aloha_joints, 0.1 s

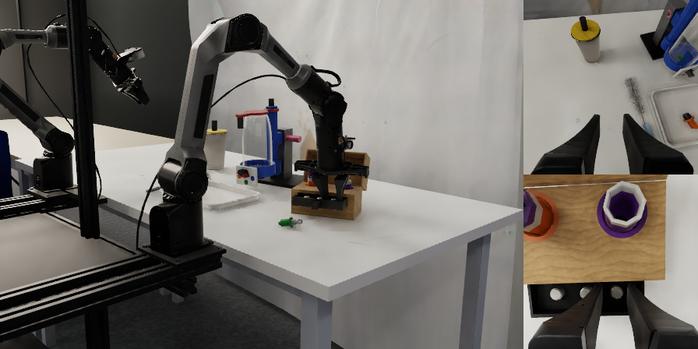R joints -17 107 -64 13 41 -43, 375 -331 56, 23 10 -97, 40 -92 0, 26. L joints -7 48 -46 -1 49 2, 245 278 248, 67 -4 -74, -9 -100 -3, 25. Camera -523 -1103 349, 65 73 -20, 75 -66 0
[-0.125, 0.844, -0.799, -0.025, 0.863, 0.028, 0.25, -0.296, 1.859, -1.115, 0.232, 0.719, -0.758, 0.26]

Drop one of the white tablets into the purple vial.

[-0.125, 0.844, -0.799, -0.025, 0.863, 0.028, 0.26, -0.296, 1.859, -1.115, 0.232, 0.719, -0.759, 0.21]
